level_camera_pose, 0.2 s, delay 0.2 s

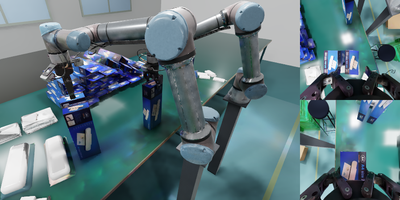R 18 542 975, 0 100 1, -76 -1 65, 76. L -385 439 704, 1 100 0, 49 0 -87, 87. Camera 874, 0 56 83, 100 0 0
R505636494500600501424499565076 L404610426501600500549500413087

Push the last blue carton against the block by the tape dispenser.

R505632494500600501424500565072 L404610426500600500550500413087
